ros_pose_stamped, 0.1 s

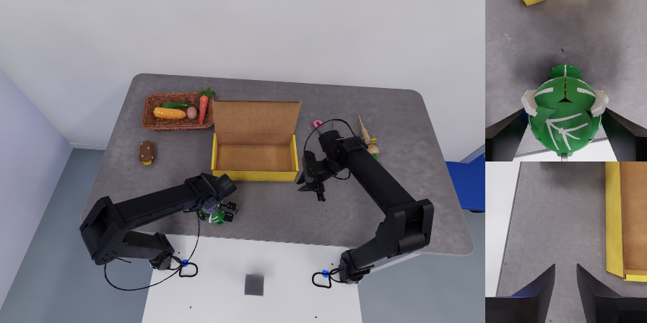R 244 -135 128, -10 49 -87, 99 9 -7, 25. L 166 149 52, 19 -3 -98, -22 -98 -1, 79. Camera -160 45 957, 50 2 -86, 7 -100 2
right_pose: {position: {x: 0.2440, y: -0.1354, z: 0.1278}, orientation: {x: -0.657, y: -0.709, z: -0.149, w: 0.211}}
right_gripper: {position: 0.0251}
left_pose: {position: {x: 0.1663, y: 0.1488, z: 0.0522}, orientation: {x: 0.990, y: -0.108, z: 0.095, w: 0.006}}
left_gripper: {position: 0.0786}

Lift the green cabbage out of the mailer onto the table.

right_pose: {position: {x: 0.2345, y: -0.1309, z: 0.1274}, orientation: {x: -0.627, y: -0.729, z: -0.153, w: 0.226}}
right_gripper: {position: 0.0247}
left_pose: {position: {x: 0.1683, y: 0.1461, z: 0.0421}, orientation: {x: 0.988, y: -0.111, z: 0.103, w: 0.012}}
left_gripper: {position: 0.0684}
